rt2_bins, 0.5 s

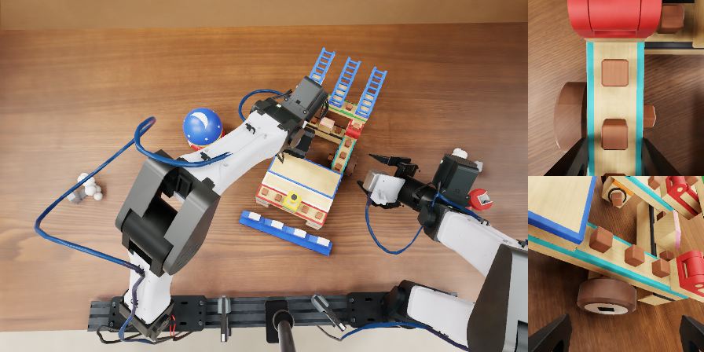R 299 -215 69, 63 58 -52, 75 -28 60, 68. L 378 -41 64, 31 -15 -94, -43 -90 0, 31. Camera 61 29 780, 30 -1 -95, -2 -100 0

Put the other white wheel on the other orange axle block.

0 128 128 128 128 128 128 68 117 132 128 127 129 134 255
